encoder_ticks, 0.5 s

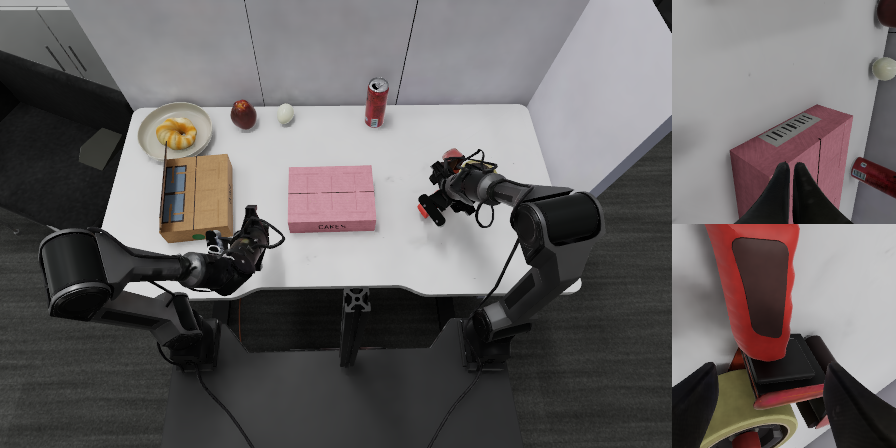R joints 14 95 -42 -42 16 -75, 347 -267 76, 48 -7 -87, 72 60 35, 57. L joints -64 75 -16 -91 -40 -46, 227 174 117, 75 -9 -66, 66 2 75, 0. Camera -187 14 934, 46 -1 -89, 0 -100 1
2208,3129,1571,1575,2235,1189,57,1317,2901,1870,1015,1588,1521,0

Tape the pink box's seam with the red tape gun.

2210,3140,1580,1598,2224,1179,57,1317,2901,1870,1015,1588,1521,0
